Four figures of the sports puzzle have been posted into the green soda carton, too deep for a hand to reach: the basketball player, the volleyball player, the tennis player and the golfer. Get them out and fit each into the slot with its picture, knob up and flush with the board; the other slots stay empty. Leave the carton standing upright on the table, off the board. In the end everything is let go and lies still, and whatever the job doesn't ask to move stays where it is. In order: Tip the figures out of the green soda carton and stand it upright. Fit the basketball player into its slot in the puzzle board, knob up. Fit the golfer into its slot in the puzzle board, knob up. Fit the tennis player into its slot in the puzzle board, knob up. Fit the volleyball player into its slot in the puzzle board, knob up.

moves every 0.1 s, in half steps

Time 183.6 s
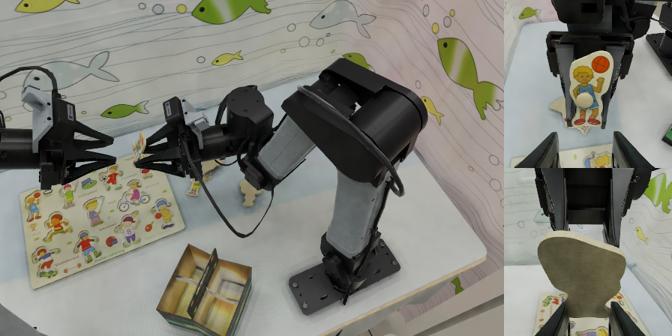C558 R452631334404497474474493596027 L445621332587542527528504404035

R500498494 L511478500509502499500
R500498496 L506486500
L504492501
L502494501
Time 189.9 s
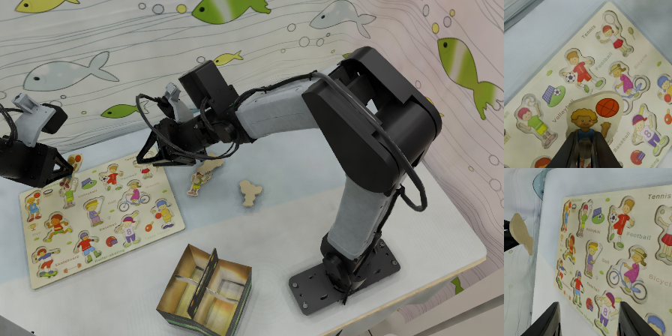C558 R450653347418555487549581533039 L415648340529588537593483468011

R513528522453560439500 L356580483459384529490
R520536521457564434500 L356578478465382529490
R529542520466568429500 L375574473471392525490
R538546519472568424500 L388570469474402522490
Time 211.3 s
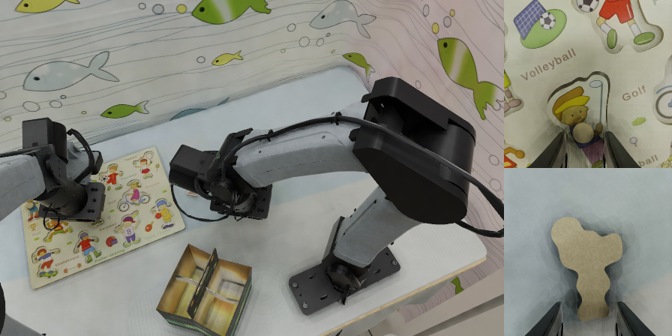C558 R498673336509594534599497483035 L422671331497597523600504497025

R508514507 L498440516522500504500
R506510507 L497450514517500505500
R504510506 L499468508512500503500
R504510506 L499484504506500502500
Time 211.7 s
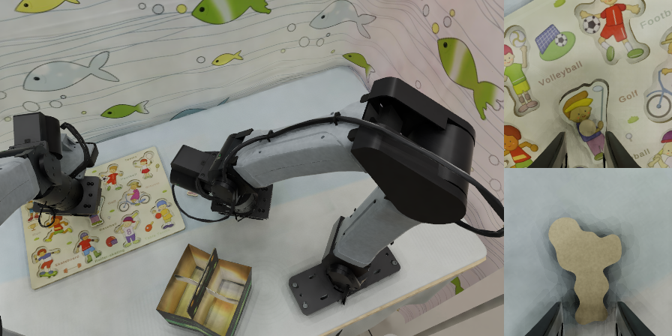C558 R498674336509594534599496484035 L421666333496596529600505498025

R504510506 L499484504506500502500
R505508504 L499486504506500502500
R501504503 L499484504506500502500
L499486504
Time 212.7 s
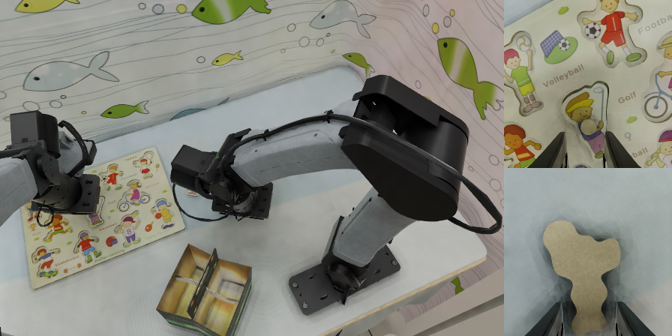C558 R499675336511594533598494483035 L421664333495595531600505499025

L499500502496454483500
L498498506494430476500
L496498511494412472500
L497504514491402469500
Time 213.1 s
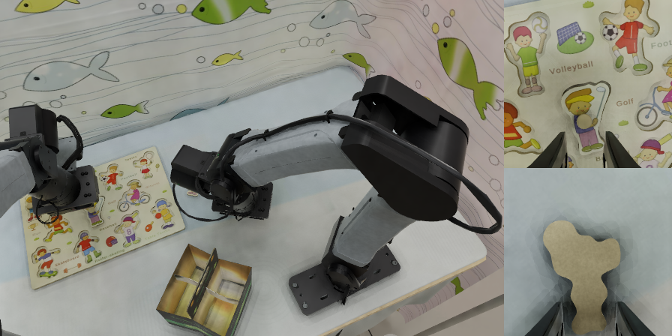C558 R499675336511594533598494483035 L421662333497596527596495529025

L498508510490396470500
L498508510490394470500
L498506510489392472500
L497508512489392474500
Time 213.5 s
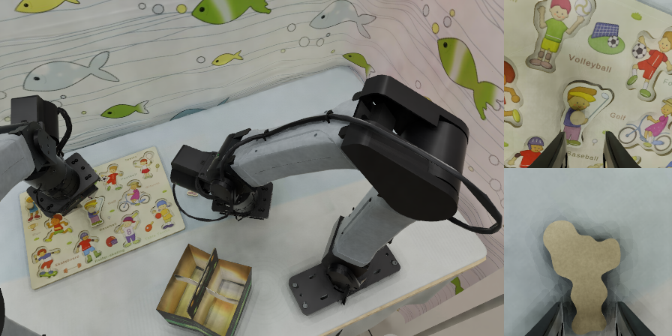C558 R499675336511594533598494483035 L421662333498598521573487567025

L497510512489392479500
L496510509488392480500
L498518506487410484500
L497526503485426488500
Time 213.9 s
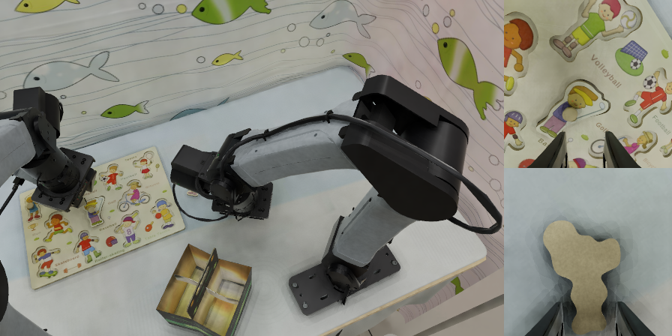C558 R499675336511594533598494483035 L420662335500599515526486595025

L498530499486452492500
L499528497488472497500
L497520501492484499500
L497516501494492500500
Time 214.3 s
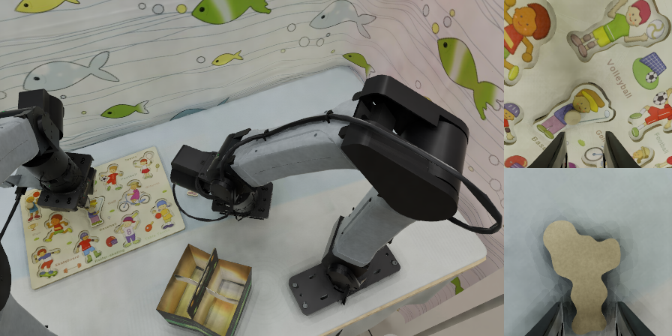C558 R499675336511594533598494483035 L420665334500599511512489599025

L497514501493494502500
L497514501493496502500
L497514501495496502500
L497514501495498502500
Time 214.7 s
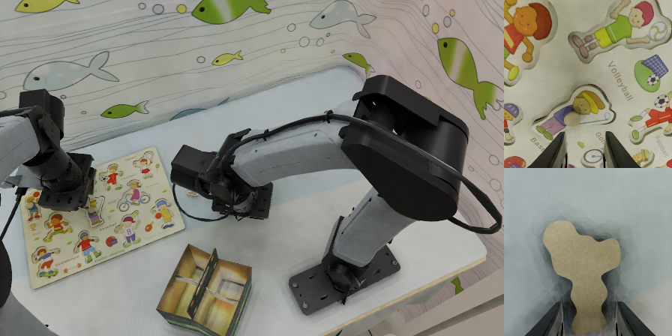C558 R499675336511594533598494483035 L420665334500600510510490599025

L498510499
L499506502
hold
hold
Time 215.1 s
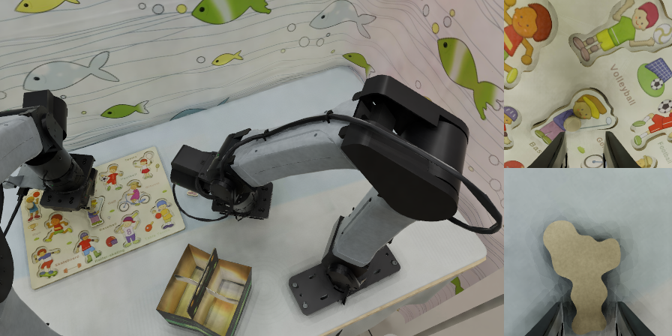C558 R499675336511594533598494483035 L420666334499600509510492599025

hold
hold
L501508496496510500500
L504516491493520502500
L504524489489522500500
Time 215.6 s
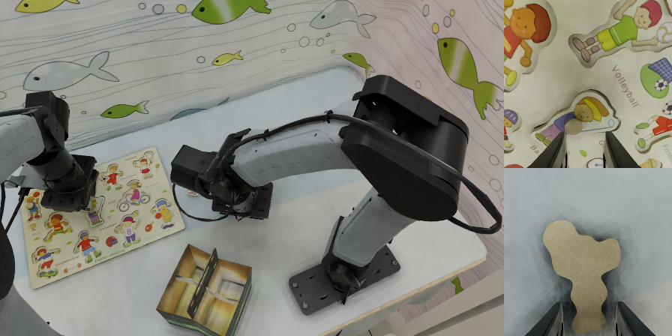C558 R499675336511594533598494483035 L420668334499600507513494599025

L503524486489518500500
L503520488492512499500
L501516492494508500500
L503516493493506497500
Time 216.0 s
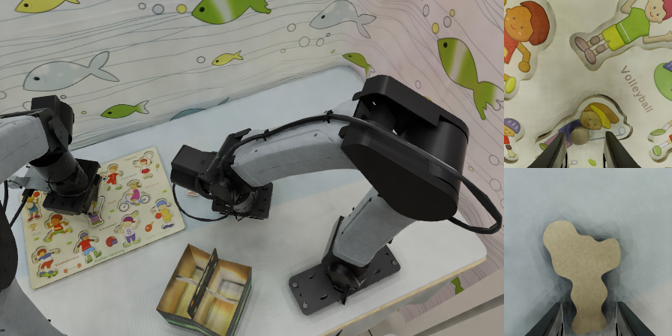C558 R499675336511594533598494483035 L420670333500600503517497598025

L503514499494506498500
L504508506496506499500
L505500510
L505500510
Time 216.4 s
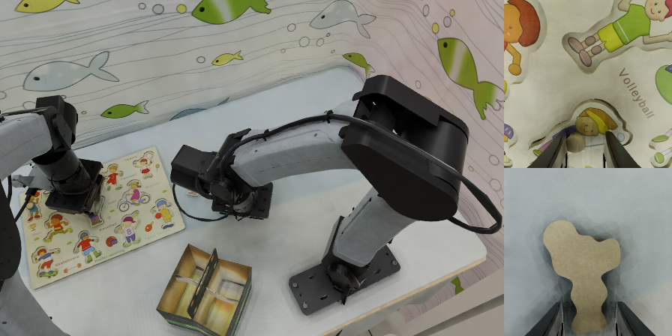C558 R499675336511594533598494483035 L421672334500600501518499598025

L502500505
hold
hold
hold
R500498500500500500495
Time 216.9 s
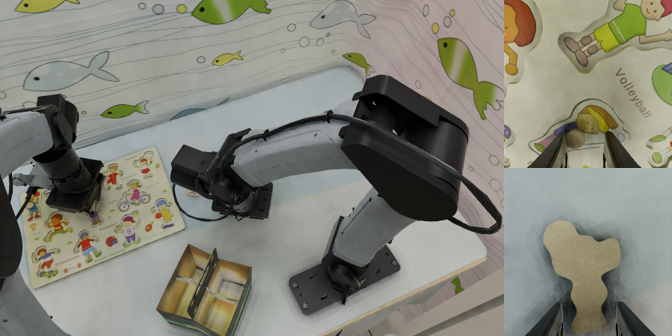C558 R499675336511594533598494483035 L421672335500600500519500598025

R500500500500500500495
R500500500500500500492
R500500500500500500492
R500500500500500500492
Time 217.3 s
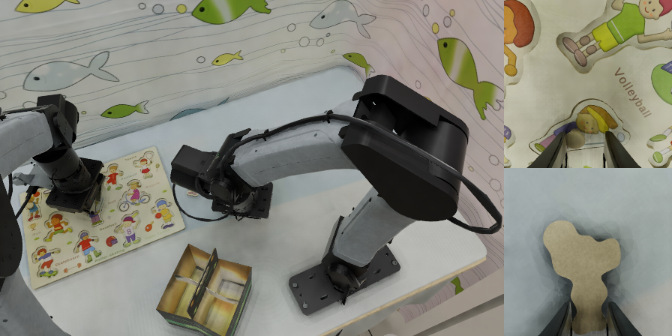C558 R499675336511594533598494483023 L421672335500600500520500598025

R500500500500500500492
R500498500500500500492
R500500500500500500492
R500500500500500500495
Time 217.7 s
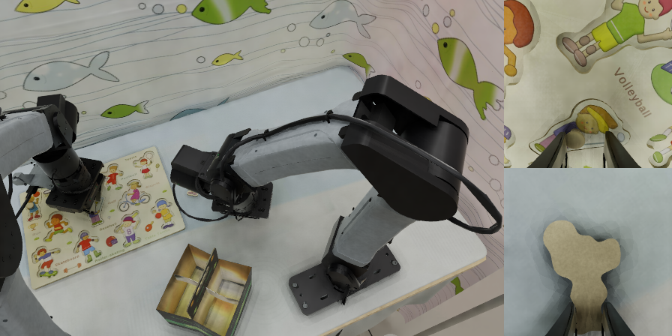C558 R499675336511594533598494483019 L421672335500600500520500598025

R500500500500500500495
R500500500500500500506 L502496501503498499508
L501494503504500500508
R497492503503500503500 L502474507509500499505
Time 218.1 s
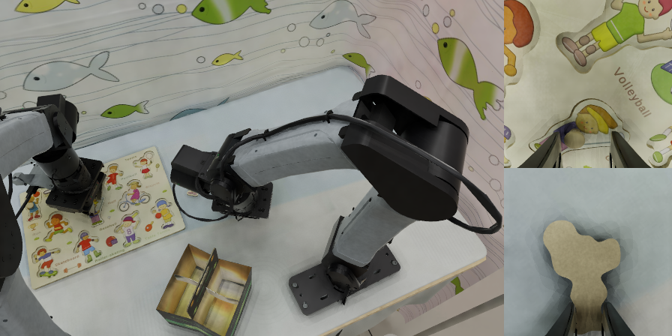C558 R499675336511594533598494483019 L421672335500600500520500598032

R494484504503500508500 L503454510515502500500
R484462507508500518500 L519420516523516485500
R477444510512500530500 L536390518528530472500
R460436514516504547500 L557368520533550453500
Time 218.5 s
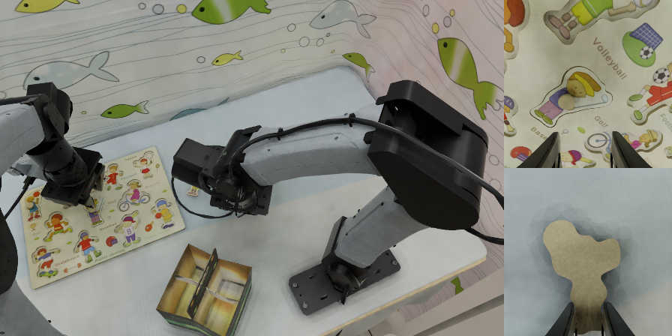C558 R495670338501593537598506483019 L424662336509599505529492595033

R447440516515510560500 L573358518539562440500
R440448511511514571500 L579354512545568434500
R440454506506518578500 L586346510555570431500
R437446503500516582500 L590338507564566429500
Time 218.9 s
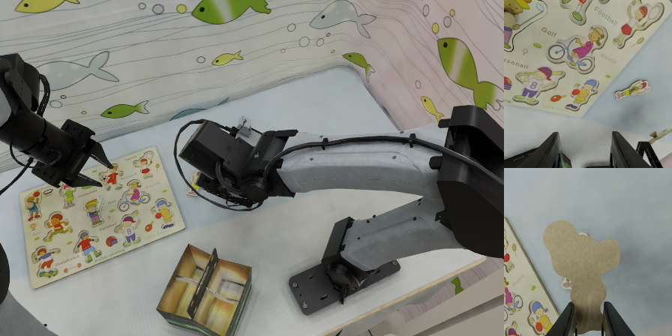C558 R482659342465580548585549480019 L435642336543590511550466580033

R437442501497514585500 L588330506571562427500
R441430496494508586500 L584324505579556425500
R447426492493504585500 L580318505585550426500
R455418484490498586500 L570340508581538435500
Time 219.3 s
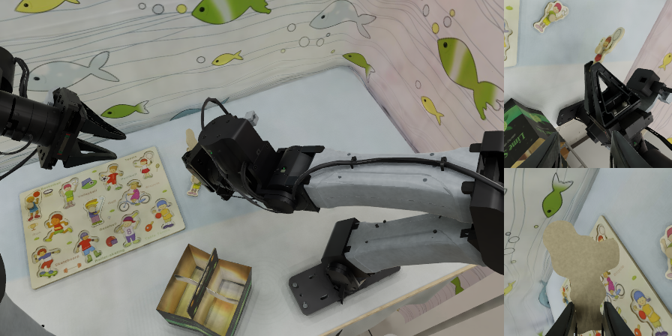C558 R470643344432550553547586479019 L447620336576563517549428549033

R460412480488492586500 L562362511574528443500
R473408470489484584500 L549404506553516458500
R480402462491478584500 L538434502536508473500
R496406451495470580500 L525456497522504483500
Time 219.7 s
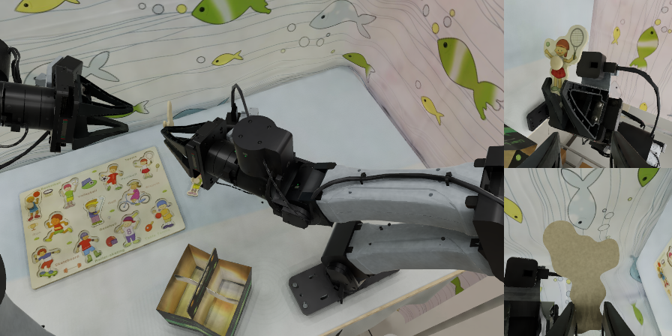C558 R465623342413506549497598482019 L453609339587544523538411527033

R505410444495464573500 L518468488511502487500
R510440448495466552500 L511478487506500490500
R507466455495470535500 L510482487505500493500
R501496470494480515500 L510484487505500493500
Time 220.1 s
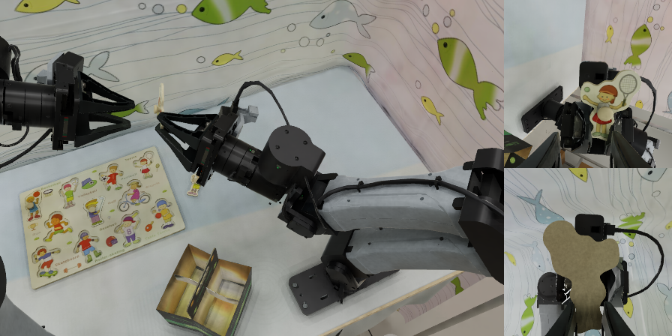C558 R466609337411476538468593482019 L454608339588542523536410525033

R499512480495486502500 L510484487505500493500
R499514487496492499500 L506484490504500495500
R500510489498494499500 L504490495
R500510489
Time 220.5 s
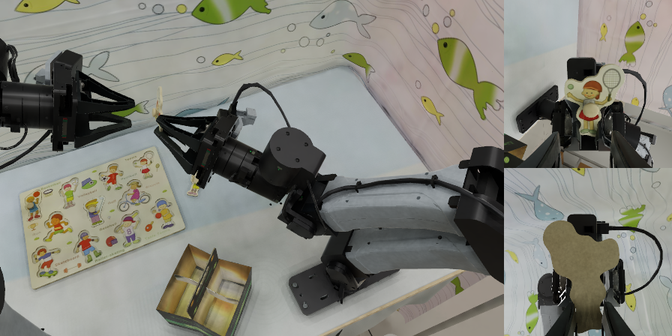C558 R466609335410475536466592478019 L455606338589539524534409523033

R500510489
R499508491
R498502493
R500500496
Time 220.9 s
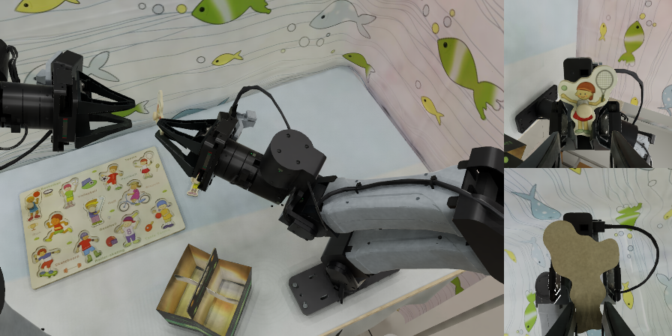C558 R466610335409476535467592477019 L455606338589539524534409523033

hold
hold
hold
hold
L508504501
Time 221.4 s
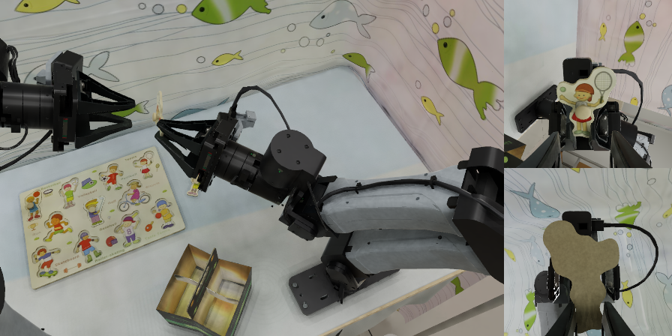C558 R466610335409476534467592477019 L455606338589539524534409523033

L516508502496498500500
L527512502492498499500
L532514502487496499500
L528514500486496499500
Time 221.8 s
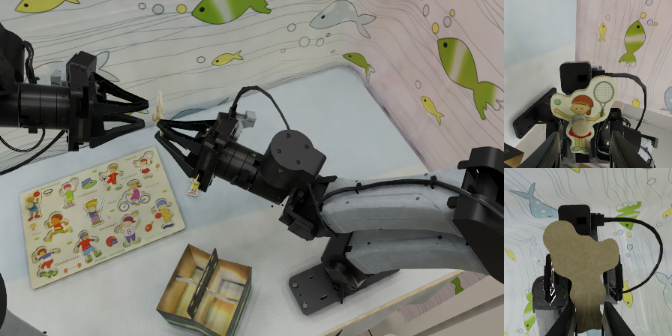C558 R466610335409476534467592477019 L460608339589539524534408522033

L523514501485496500500
L516514502489496502500
L514512503492496503500
L506510502493496502500
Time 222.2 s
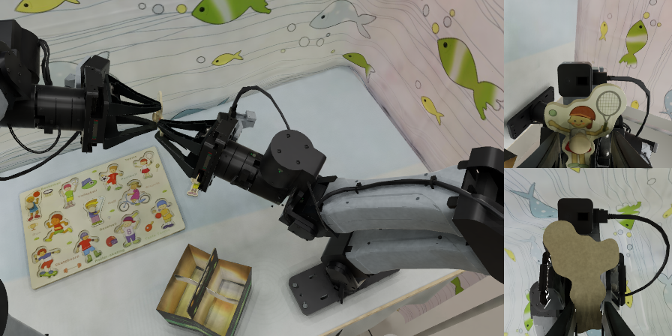C558 R466610335409476534467592477019 L463609340589539523533409525033

L500506500495496502500
L497506501
L497504501
L497504501
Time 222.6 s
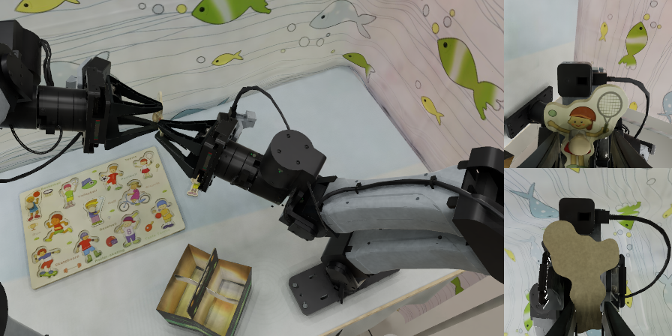C558 R466611335409476534467592477019 L464609340589539523533409527033

L497504501
L497504501
L497504501
hold
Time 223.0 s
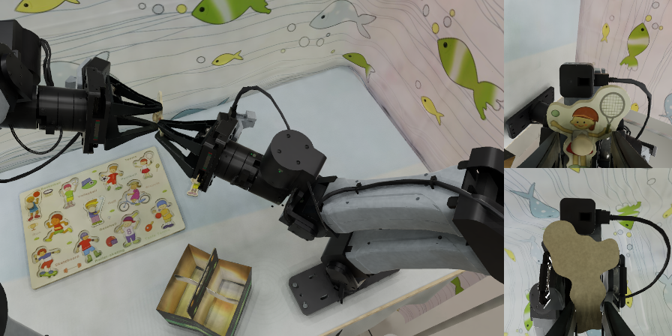C558 R466611334409476534467592477019 L463610340589540524533410527033

hold
hold
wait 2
R500500500502500501490
L498498499
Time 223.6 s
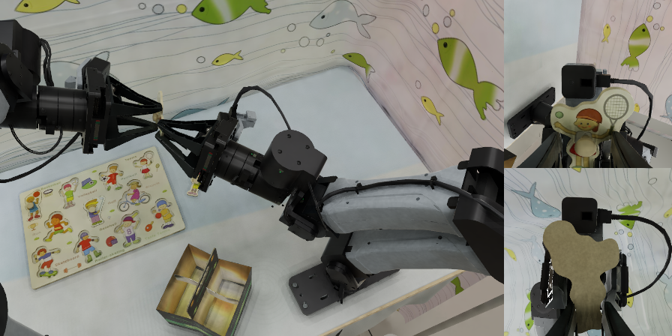C558 R466610334409475534467592478019 L463610340588541524534410528033

L498498499500500500466
L498498499500500500466
L498500499500500500488
L498500499500500500489
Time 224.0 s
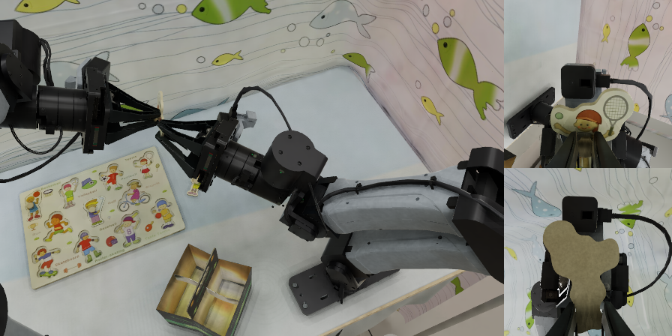C558 R466610334409475534467592478019 L463610340588540524534410527011

L498500499500500500489
hold
hold
hold
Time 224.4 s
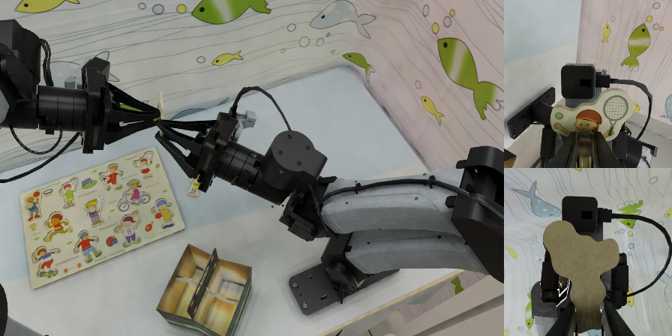C558 R466610334409475534467592478019 L463610340588540524534410527011

R498500499501500498522
R498500499501500498522
R500500500501500498514
hold
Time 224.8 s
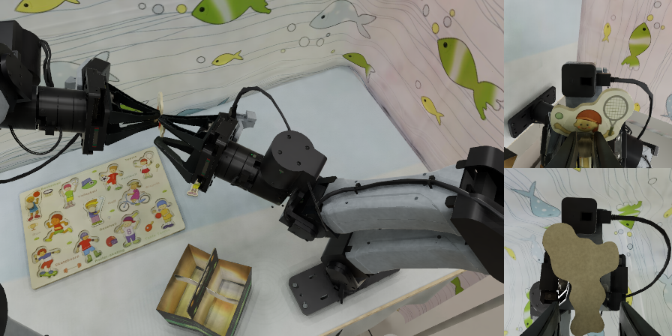C558 R466611334409476534467592478039 L463610339588541523534410527011

hold
R500494500
R509496499
R520500499
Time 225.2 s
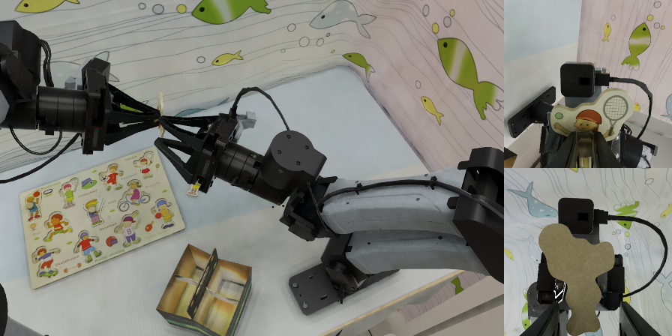C558 R466611334409477534468592478039 L463610339588541523534410527011

R537508504503502499500 L497498501
R550526509504504491500 L496496500
R542530536516516470511 L489502500500500504490
R527520558529526453511 L480506503501500509490
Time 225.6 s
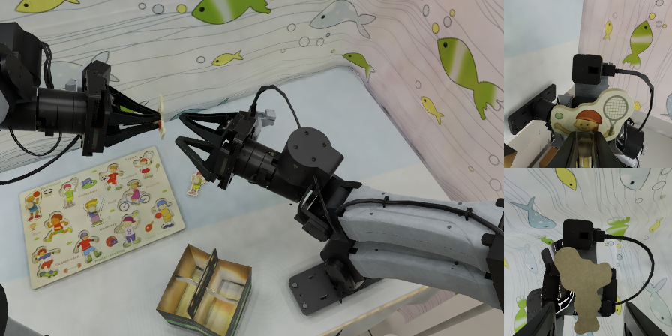C558 R473614337409482538473594480045 L463610338588541522534410529011

R522502575546532438506 L469544524503496531490
R525470585559532433500 L458586546503494553490
R540462584564526424500 L447630563497488574490
R550466582563522415500 L441652567493486585490
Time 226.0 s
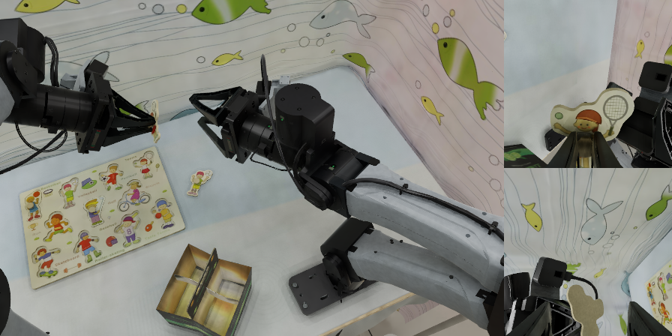C558 R479618352417515553518598499050 L458620345575560526555420526011

R563472576559514409500 L438662566490482591490
R571474571554508405500 L430668563488476592490
R580478564547500400500 L422674556486470596490
R587480558543494396500 L416676551487466598490
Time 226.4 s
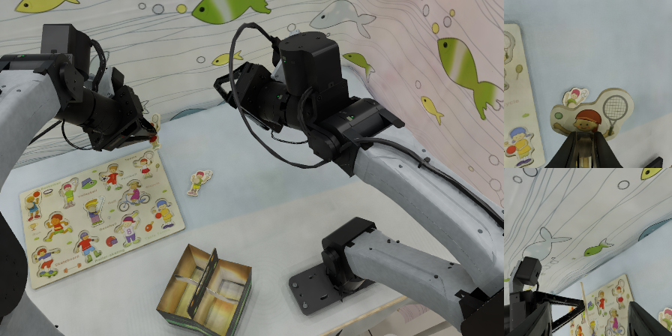C558 R491618360434545560564575514050 L453642356540586532582451529011

R597478553534484395500 L419664537487468589490
R603482551526476394500 L422648523488470581490
R607480546518466398500 L438612506486476559490
R606484541511458399500 L454582493485482539490
